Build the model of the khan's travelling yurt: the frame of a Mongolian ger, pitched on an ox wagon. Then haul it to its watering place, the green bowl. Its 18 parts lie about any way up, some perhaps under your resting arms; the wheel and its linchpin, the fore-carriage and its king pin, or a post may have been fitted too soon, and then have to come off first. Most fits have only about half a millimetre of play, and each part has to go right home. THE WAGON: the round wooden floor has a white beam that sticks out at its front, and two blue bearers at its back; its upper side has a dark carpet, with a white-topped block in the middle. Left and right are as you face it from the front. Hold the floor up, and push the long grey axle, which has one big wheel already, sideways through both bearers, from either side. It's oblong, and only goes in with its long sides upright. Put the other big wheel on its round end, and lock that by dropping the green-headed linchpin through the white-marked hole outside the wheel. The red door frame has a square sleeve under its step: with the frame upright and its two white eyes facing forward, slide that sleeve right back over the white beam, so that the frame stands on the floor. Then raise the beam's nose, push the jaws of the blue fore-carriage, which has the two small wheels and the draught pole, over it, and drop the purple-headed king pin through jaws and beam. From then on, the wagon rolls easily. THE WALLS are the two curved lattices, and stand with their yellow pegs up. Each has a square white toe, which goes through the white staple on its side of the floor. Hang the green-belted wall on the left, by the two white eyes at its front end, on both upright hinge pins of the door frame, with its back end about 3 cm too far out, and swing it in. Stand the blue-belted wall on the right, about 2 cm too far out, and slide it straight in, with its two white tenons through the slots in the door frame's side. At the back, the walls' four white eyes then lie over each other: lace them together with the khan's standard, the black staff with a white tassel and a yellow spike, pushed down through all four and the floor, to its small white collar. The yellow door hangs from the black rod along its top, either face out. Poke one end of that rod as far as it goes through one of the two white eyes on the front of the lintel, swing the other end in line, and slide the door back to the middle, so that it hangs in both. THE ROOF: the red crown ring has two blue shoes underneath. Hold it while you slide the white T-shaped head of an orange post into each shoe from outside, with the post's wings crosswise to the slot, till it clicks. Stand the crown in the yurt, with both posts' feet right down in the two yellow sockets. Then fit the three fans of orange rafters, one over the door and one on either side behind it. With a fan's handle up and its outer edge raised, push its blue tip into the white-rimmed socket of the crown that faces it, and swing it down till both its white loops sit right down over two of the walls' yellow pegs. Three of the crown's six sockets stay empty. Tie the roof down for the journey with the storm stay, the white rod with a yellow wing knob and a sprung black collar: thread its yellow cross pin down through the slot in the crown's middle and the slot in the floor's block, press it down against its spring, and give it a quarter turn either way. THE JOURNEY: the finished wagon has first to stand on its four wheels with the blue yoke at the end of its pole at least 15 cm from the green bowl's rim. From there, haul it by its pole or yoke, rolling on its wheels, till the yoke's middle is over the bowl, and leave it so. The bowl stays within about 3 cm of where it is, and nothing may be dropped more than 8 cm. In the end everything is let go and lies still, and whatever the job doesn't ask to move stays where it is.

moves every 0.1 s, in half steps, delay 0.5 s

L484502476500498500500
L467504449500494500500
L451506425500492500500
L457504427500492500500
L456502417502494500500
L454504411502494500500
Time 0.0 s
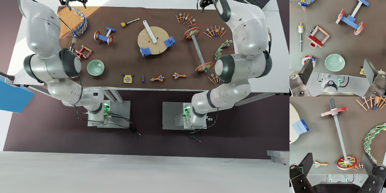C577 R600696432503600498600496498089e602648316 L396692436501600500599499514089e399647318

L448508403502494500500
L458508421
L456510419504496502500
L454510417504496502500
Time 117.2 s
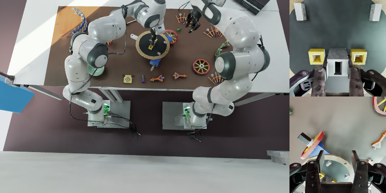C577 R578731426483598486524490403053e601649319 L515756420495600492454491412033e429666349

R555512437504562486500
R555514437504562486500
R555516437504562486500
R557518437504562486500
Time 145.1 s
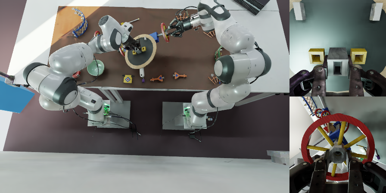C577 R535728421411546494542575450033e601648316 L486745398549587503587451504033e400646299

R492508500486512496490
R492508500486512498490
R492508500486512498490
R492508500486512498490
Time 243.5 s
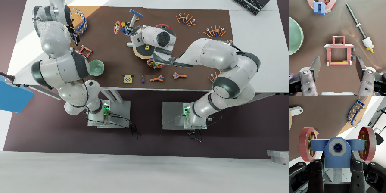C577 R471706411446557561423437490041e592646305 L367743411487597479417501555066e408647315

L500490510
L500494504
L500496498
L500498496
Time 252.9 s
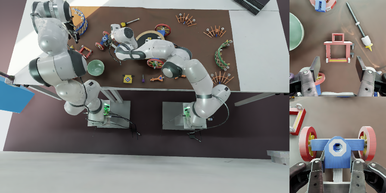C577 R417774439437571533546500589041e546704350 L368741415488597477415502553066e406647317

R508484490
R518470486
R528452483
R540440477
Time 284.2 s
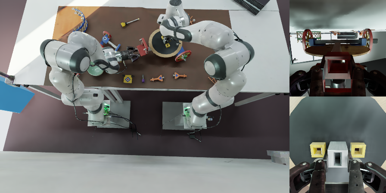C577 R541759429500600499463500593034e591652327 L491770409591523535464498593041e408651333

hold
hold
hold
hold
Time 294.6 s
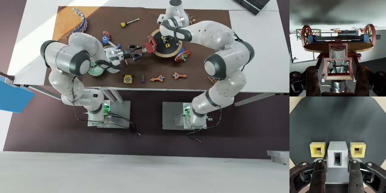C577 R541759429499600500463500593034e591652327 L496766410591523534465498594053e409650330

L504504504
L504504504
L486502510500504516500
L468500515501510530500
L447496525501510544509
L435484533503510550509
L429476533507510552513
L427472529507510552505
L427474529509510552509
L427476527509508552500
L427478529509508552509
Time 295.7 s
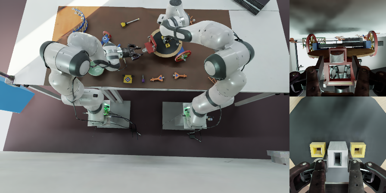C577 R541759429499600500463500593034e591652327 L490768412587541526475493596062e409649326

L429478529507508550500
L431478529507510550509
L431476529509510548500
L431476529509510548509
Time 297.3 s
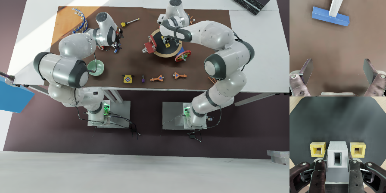C577 R541759429500600500463500593034e591652327 L449763425510598515524482596088e409647314

L449480529503516546500
L453490531501516542500
L459498529501514538500
L473502525499510526500
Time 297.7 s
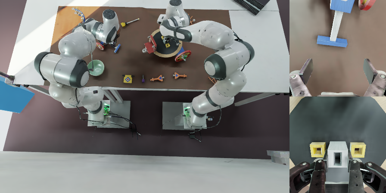C577 R541759429500600500463500593034e591652327 L438760428484597518535488593088e410647315

L484510522500506516500
L490514520500504510500
L492516518500504508500
L496514514500504506500
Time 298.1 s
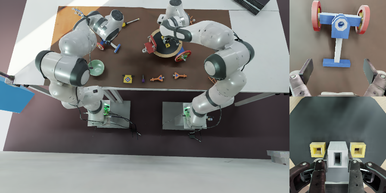C577 R541759429500600500462500593034e591652327 L429758431463590522544496590088e410648317

L500514514
L502512512500502504500
L502510514
L502510512500502504500
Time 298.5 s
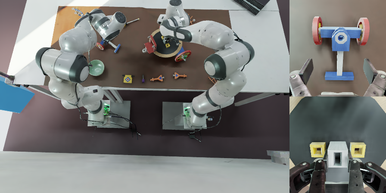C577 R541759429500600500462500593034e591652327 L425760433457588523545499589088e409648321

L506508512
L508504510
L512502508
L512498508
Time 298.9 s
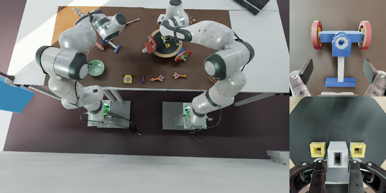C577 R541759429500600500462500593034e591652327 L423762434455586523546500589088e408649323

L512498506
L512498506
L510500506
L508500504
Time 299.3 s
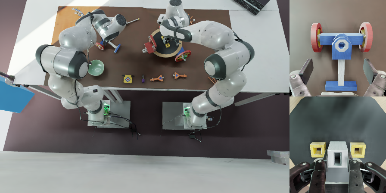C577 R541759429500600499462500593034e591652327 L422763434454586523547501589088e408649325

L504502502
hold
hold
hold
hold
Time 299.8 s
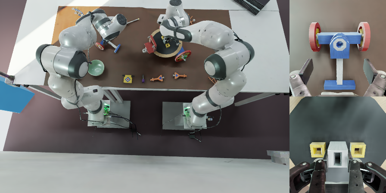C577 R541759429500600499462500593034e591652327 L423763435454586523547501588088e407649325

hold
L492514504
L486526508
L482536510
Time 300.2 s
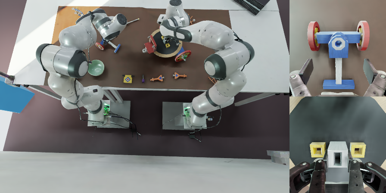C577 R541759429500600499462500593034e591652327 L424763435455586523547501588088e407649326

L482540510
L488532508
L492528510
L496522510
L496520510
L496520510
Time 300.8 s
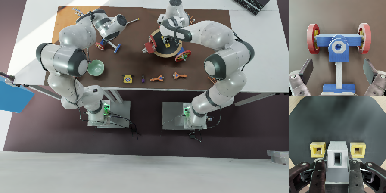C577 R541759429499600499463500593034e591652327 L421766436453585523546502589088e406650328

L494522512
L494522512
L498518510500502494500
L500514508500502494500
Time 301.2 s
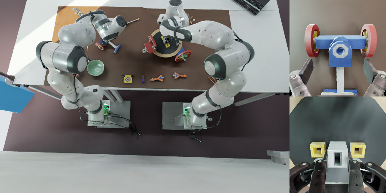C577 R541759429499600499463500593034e591652327 L419770437453585522546503589088e405651331

L502508506
L504506506
L504504506
L504504506
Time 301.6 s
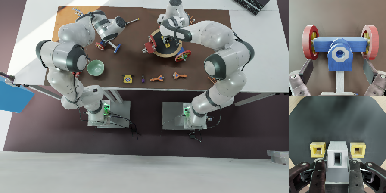C577 R541759429499600499463500593034e591652327 L418772437453585522546503589088e404651333

L502504504
L500504500
L502504498
L502504496
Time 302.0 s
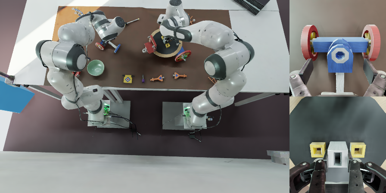C577 R541759429499600499463500593034e591652327 L418772438454586522546502589088e404651333

L502502496
L502500496
L500500496
L498498496
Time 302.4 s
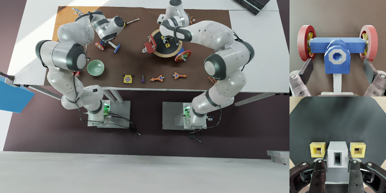C577 R541759429499600499463500593034e591652327 L418773439455586523546501589088e404651334

L498498496
L496498496
L498498496500500500460
L498498496500500500460
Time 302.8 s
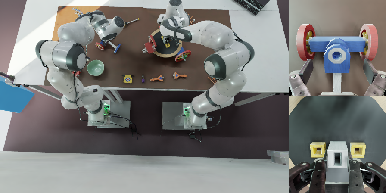C577 R541759429499600499463500593034e591652327 L419773439455586523547501588088e404651334

L498498498500500500460
L498498498500500500460
L498496498500500500460
L500496498500500500460
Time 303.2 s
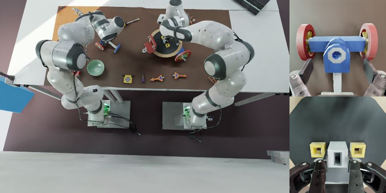C577 R541759429499600499463500593034e591652327 L419773439455586523547501588087e404651334

L500496498502500500460
L500496498502500500460
L500496498502500500460
hold
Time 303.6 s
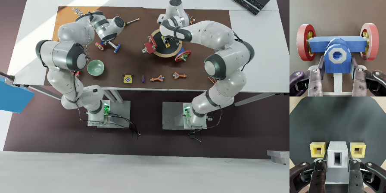C577 R541759429499600499463500593034e591652327 L418773438455586523547502588041e404651334

hold
hold
hold
R500494500
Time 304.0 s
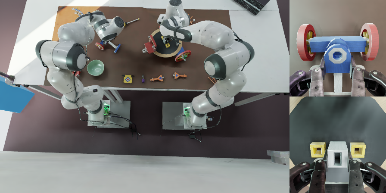C577 R541759429499600499463500593034e591652327 L419773438455586523547501588041e404651334

R498488498
R492486498
R488484496
R482486492
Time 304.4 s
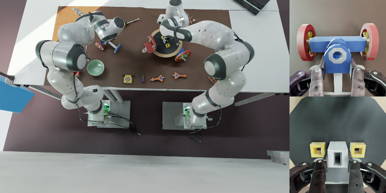C577 R541759429500600499463500593034e591652327 L418773438455586523548501588041e404651333

R478488488
R476490486
R476490486500500498490
R476490486
R476490488
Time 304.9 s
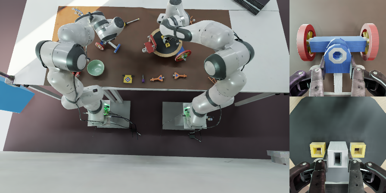C577 R540758429499600499462500593034e591652327 L418773438455586523548501588041e404651333

R476490488
R476490490
R478490490
R478492490
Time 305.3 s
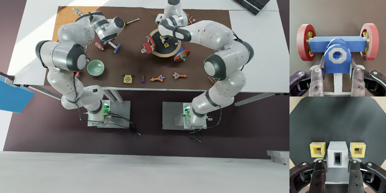C577 R537757428500600499460501592034e590652326 L418773438455586523548501588041e404651333

R484492492
R486496492
R488498494
R490504494
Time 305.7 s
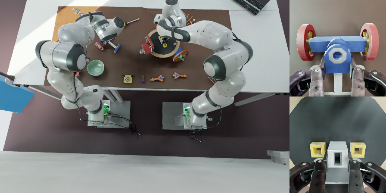C577 R533756426499600499459501591034e590652326 L418773438455586523547501588041e404651333

R490508494
R492508496
R494506498
R496504498504504498490
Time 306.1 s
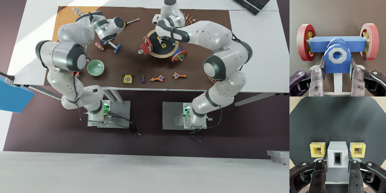C577 R532756425499600499459501591034e589652326 L418773438455586523547501588041e404651333

R496502500504504498490
R496500500504504498490
R496500500504504498490
R496500500504504498490
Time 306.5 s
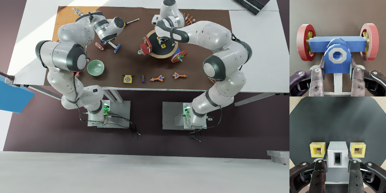C577 R531757425500600498460502591034e589652326 L418773438455586523547501588041e404651333

hold
hold
R506502502
R506502500
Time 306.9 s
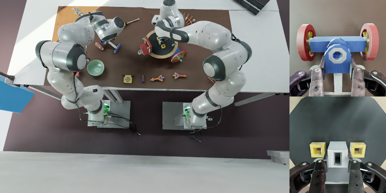C577 R530757424499600498461502592034e589652326 L418773438455586523547501588041e404651333

R506502498
R506502498
R504502498 L504466498498504500490
R504500498 L508432494496510500490
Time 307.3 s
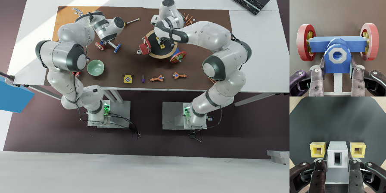C577 R530757425500600499462500592034e589652326 L418773438455586523547501588041e404651333

L516414486492522502490
L520404480490534502490
R502496500 L527418469488542504490
R502496500 L529436459486548504490
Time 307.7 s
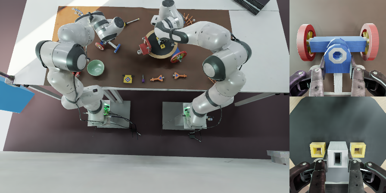C577 R530757425500600500461500592034e589652326 L418773438455586523547501588041e405651331

R502496500 L529456453484552504490
R502498500 L531466453484554502490
R502496500 L529472457484556500490
R502498500 L527474459486556500490
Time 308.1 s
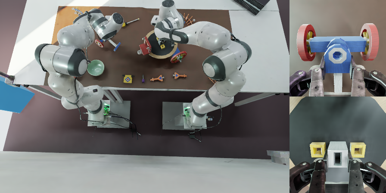C577 R530757425500600500461500592034e589652326 L422761438459587525557504582041e407649324

R502498498 L527476461486556500490
R502498498 L527476461486554500490
L529480461486554500490
L531482463486556500490
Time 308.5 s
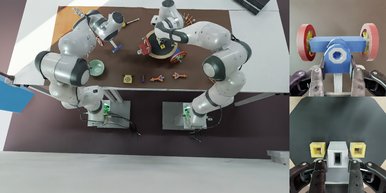C577 R530757425500600500461500592034e589652326 L428755431465589527578512562041e410647312

L531486463488556498490
L531488463488556498490
L529492463488556498490
L529494463486556498490
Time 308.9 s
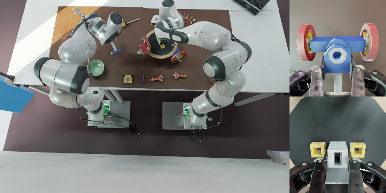C577 R530757425500600500461500592034e589652326 L432752427470591528589516542041e411647306

L529496463486556498490
L531500463486556498490
L529502463486556498490
L529506461486554498490
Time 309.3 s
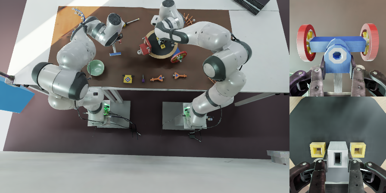C577 R531757425500600500461500592034e589652326 L438751421479594527597519512041e409647300

L529508461486554498490
L529510461486554500490
L529514459486554500490
L527516459484554500490
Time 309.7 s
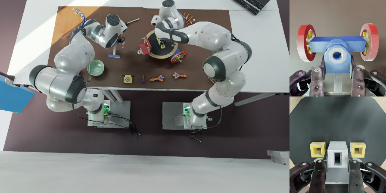C577 R531757425500600500461500592034e589652326 L444751416486596525597518485041e407647297

L527520459484554500490
L527522461482556498490
L529528461482556498490
L531532463482554498490
